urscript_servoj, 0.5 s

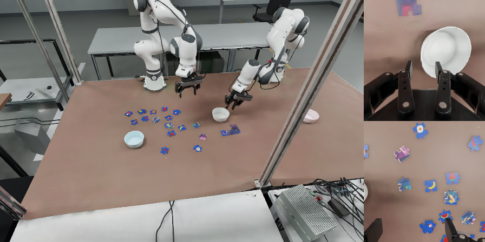R joints 12 -1 9 -124 1 123 9, 494 -327 256, 0 0 -100, 20 -98 0, 88. L joints -33 35 -18 -106 0 150 -47, 432 -16 84, -2 -26 -97, 1 -97 26, 41. Camera 1492 -486 987, -73 9 -68, 12 99 0
servoj([0.2177, -0.0099, 0.1491, -2.1632, 0.0184, 2.1496, 0.1596]) # right
rq_move(0) # right
servoj([-0.5714, 0.6175, -0.3199, -1.8438, -0.0060, 2.6095, -0.8231]) # left
rq_move(135) # left

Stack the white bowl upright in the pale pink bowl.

servoj([-0.5980, 0.6365, -0.2976, -1.8144, 0.0234, 2.6139, -0.8592]) # left
